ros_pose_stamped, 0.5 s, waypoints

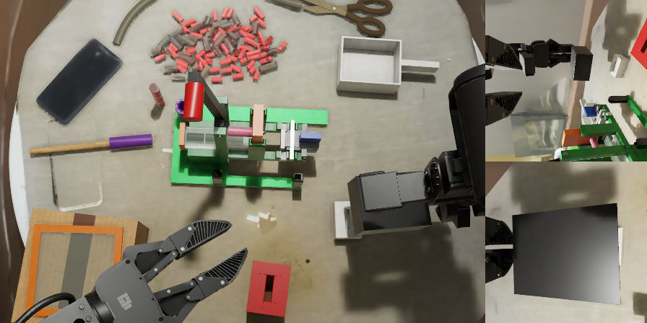R 249 -311 102, -5 -14 -99, 99 -10 -3, 10. L 235 2 280, 32 -88 -34, 94 34 0, 30. Camera 176 -3 1005, 20 -4 -98, -20 -98 0
right_pose: {position: {x: 0.2486, y: -0.3111, z: 0.1016}, orientation: {x: 0.740, y: 0.668, z: -0.066, w: 0.036}}
right_gripper: {position: 0.0101}
left_pose: {position: {x: 0.2349, y: 0.0017, z: 0.2801}, orientation: {x: 0.469, y: 0.670, z: -0.329, w: 0.472}}
left_gripper: {position: 0.0299}

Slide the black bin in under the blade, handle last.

right_pose: {position: {x: 0.2832, y: -0.2043, z: 0.1851}, orientation: {x: 0.626, y: 0.779, z: 0.005, w: -0.020}}
right_gripper: {position: 0.0000}
left_pose: {position: {x: 0.2347, y: 0.0016, z: 0.2801}, orientation: {x: 0.468, y: 0.670, z: -0.329, w: 0.472}}
left_gripper: {position: 0.0305}
